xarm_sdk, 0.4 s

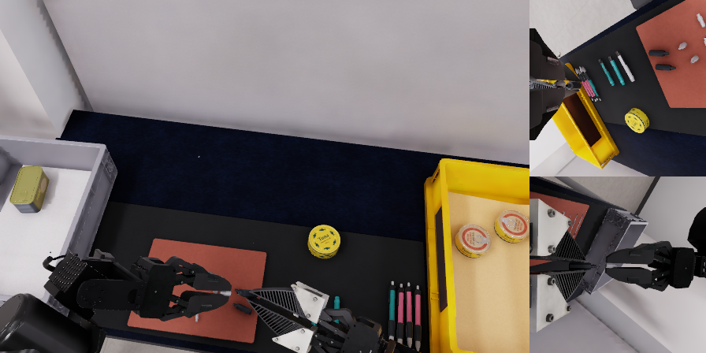R 441 41 195, 32 94 -11, 80 -20 57, 12. L 428 98 230, 28 -71 -65, 87 -10 49, 9. Camera 167 -16 1001, 54 9 -83, 16 -99 0
right.set_servo_cartesian([441.1, 41.1, 195.4, 100.7, -54.5, 152.7])
right.set_gripper_position(122)
left.set_servo_cartesian([428.0, 98.1, 230.0, 143.0, 35.8, 59.5])
left.set_gripper_position(91)

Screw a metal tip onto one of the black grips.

right.set_servo_cartesian([441.1, 41.1, 195.4, 100.8, -54.5, 152.7])
right.set_gripper_position(0)
left.set_servo_cartesian([432.1, 91.2, 225.2, 142.9, 35.8, 58.9])
left.set_gripper_position(0)
